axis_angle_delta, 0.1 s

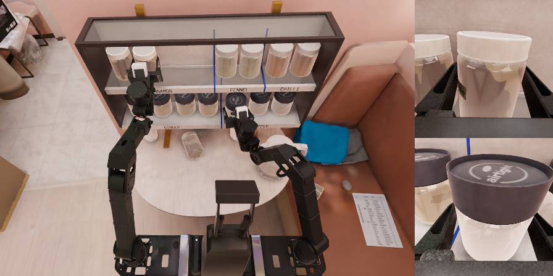R 514 -84 532, 99 15 -2, 15 -99 1, 85. L 554 247 761, 96 6 27, 6 -100 0, 79. Camera -173 23 1320, 57 1 -82, -1 -100 -3

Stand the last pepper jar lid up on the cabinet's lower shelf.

right position: 1.8 -0.1 0.2; rotation: 0.55 -0.82 -0.13 1.1; gripper: 4.3
left position: 0.9 0.0 -0.3; rotation: -0.89 -0.35 -0.29 0.7; gripper: 3.9
